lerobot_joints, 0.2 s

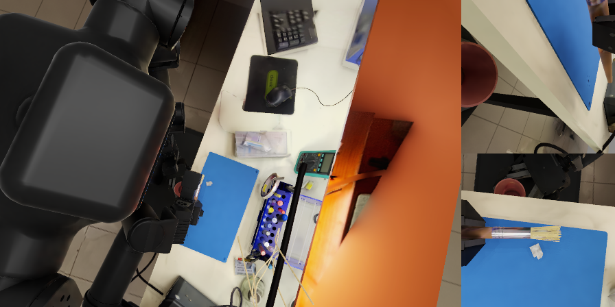R joints -6 -40 80 -134 45 77 57, 126 -68 51, -1 22 -98, 100 8 1, 13. L joints 21 18 -57 -60 -8 -26 12, 59 -45 -83, 49 -71 -50, -82 -57 0, 53. Camera 237 -18 952, -6 16 -99, 94 33 0
{"right_j1.pos": -5.7, "right_j2.pos": -40.0, "right_j3.pos": 80.5, "right_j4.pos": -134.5, "right_j5.pos": 45.3, "right_j6.pos": 77.1, "right_j7.pos": 57.2, "right_grip.pos": 13, "left_j1.pos": 21.1, "left_j2.pos": 18.2, "left_j3.pos": -57.5, "left_j4.pos": -60.4, "left_j5.pos": -8.0, "left_j6.pos": -26.4, "left_j7.pos": 12.1, "left_grip.pos": 50}

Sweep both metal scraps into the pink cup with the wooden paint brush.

{"right_j1.pos": -11.5, "right_j2.pos": -39.1, "right_j3.pos": 82.2, "right_j4.pos": -133.2, "right_j5.pos": 34.6, "right_j6.pos": 77.4, "right_j7.pos": 50.9, "right_grip.pos": 0, "left_j1.pos": 21.1, "left_j2.pos": 18.2, "left_j3.pos": -57.5, "left_j4.pos": -60.4, "left_j5.pos": -8.0, "left_j6.pos": -26.4, "left_j7.pos": 12.1, "left_grip.pos": 36}
